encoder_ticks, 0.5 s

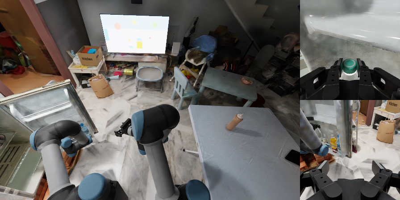R joints -154 -44 124 -224 -61 -19, 435 245 757, 43 74 -51, 87 -50 0, 85. L joints -141 -5 82 -234 -66 -9, 441 909 550, 40 84 -36, 90 -43 -1, 27. Camera -115 -9 1678, 69 2 -72, 5 -100 3
298,1546,3459,-502,1348,1832,85,442,1993,2981,-619,1293,1944,27

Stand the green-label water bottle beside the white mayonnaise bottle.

298,1546,3459,-502,1348,1832,85,438,2019,2953,-610,1297,1942,0
